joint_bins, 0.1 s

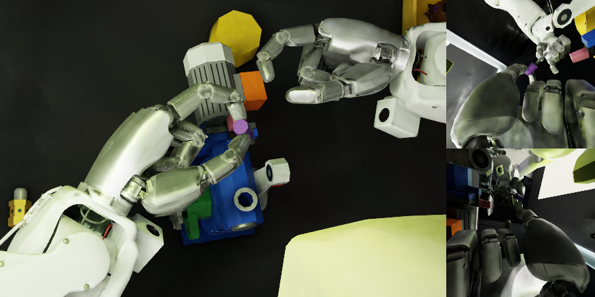R joints 65 -41 15 74 -45 39 18, 422 -30 236, -61 80 0, -72 -55 42, 26, tips -47 -80 197, -42 -111 197, -22 -77 100, -1 -79 92, 17 -86 81. L joints 38 -60 18 119 -56 -38 19, 361 23 264, 15 -99 8, 99 15 -6, 12, tips -41 88 192, -41 108 193, -21 76 100, 0 78 94, 19 84 83. Camera 140 211 900, 29 -24 -93, -3 -97 24

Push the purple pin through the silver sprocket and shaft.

132 129 127 125 117 115 120 77 128 128 128 128 128 128 128 128 128 128 128 128 128 128 128 128 121 123 131 115 124 119 0 128 128 128 128 128 128 128 128 128 128 128 128 128 128 128
